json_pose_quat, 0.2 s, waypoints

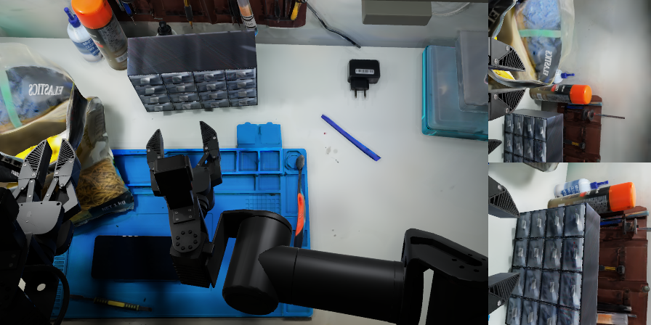R 459 150 83, 90 22 -38, 24 -97 0, 69. L 373 308 208, 92 11 -38, 12 -99 0, 24. Camera 157 10 867, 30 4 -95, 5 -100 -3
{"right": {"position": [0.459, 0.150, 0.083], "rotation": [0.064, -0.826, -0.100, -0.551], "gripper": 0.069}, "left": {"position": [0.373, 0.308, 0.208], "rotation": [0.034, -0.829, -0.050, -0.555], "gripper": 0.024}}

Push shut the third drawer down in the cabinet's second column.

{"right": {"position": [0.446, 0.149, 0.099], "rotation": [0.066, -0.825, -0.103, -0.552], "gripper": 0.070}}
